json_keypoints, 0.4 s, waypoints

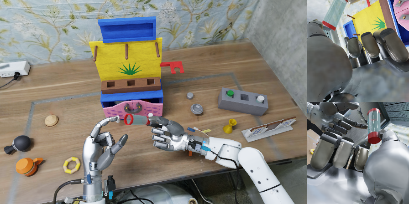R 417 -17 250, 5 69 72, -26 -69 68, 24, tips -51 -143 234, -51 -179 236, -22 -139 139, -2 -145 134, 13 -153 127. L 391 66 272, 31 -90 31, 95 30 -6, 57, tips -58 137 219, -59 208 220, -21 150 135, -3 156 126, 14 163 110. Camera 108 26 793, 57 -12 -82, -20 -98 0
{"right": {"points": [411.2, -100.5, 164.2, 422.6, -2.1, 235.5, 411.1, -32.3, 265.4], "thumb": [-51.4, -143.5, 234.5], "index": [-51.4, -179.0, 235.6], "middle": [-21.6, -139.5, 139.5], "ring": [-1.9, -144.7, 133.5], "little": [12.7, -153.3, 126.5]}, "left": {"points": [354.8, 173.9, 233.9, 428.0, 77.6, 269.2, 354.9, 54.4, 273.9], "thumb": [-58.0, 137.5, 219.4], "index": [-59.3, 207.7, 220.1], "middle": [-20.6, 150.5, 135.3], "ring": [-2.9, 156.4, 125.5], "little": [14.2, 163.4, 110.0]}}

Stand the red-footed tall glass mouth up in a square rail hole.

{"right": {"points": [410.2, -100.0, 165.9, 418.4, -10.3, 245.8, 413.2, -24.1, 259.3], "index": [-51.4, -178.9, 235.5]}, "left": {"points": [355.4, 173.6, 234.1, 430.2, 77.8, 269.2, 354.6, 53.7, 274.3], "thumb": [-57.7, 138.2, 219.4], "index": [-59.3, 207.6, 220.1]}}
